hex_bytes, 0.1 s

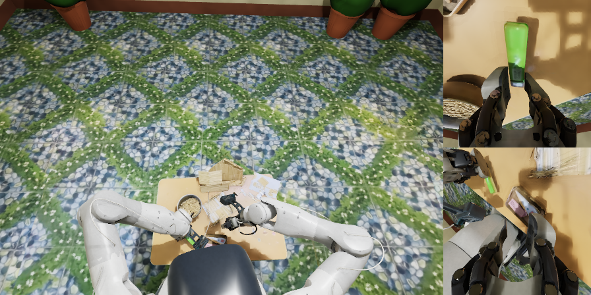R 37 1143 233, -58 81 -5, 75 55 38, 26. L -153 1243 210, 2 100 -2, -64 -1 -77, 20. Camera 1275, 2 87 49, 100 -2 0

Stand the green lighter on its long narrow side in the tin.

8067E97C18488AE887CC28317DC7D57F786E72EE4D
